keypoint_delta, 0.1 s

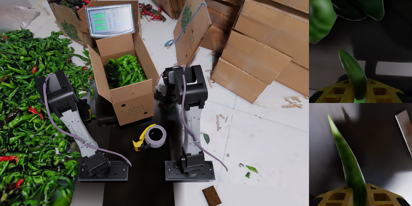R 81 889 556, -4 100 -1, 77 4 64, 10. L -361 889 486, 22 97 -6, -16 10 98, 10. Camera 934, 0 84 54, 100 0 0

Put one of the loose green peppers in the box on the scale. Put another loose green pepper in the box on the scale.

R502471507500501518493499512 L491468506492499515491504524
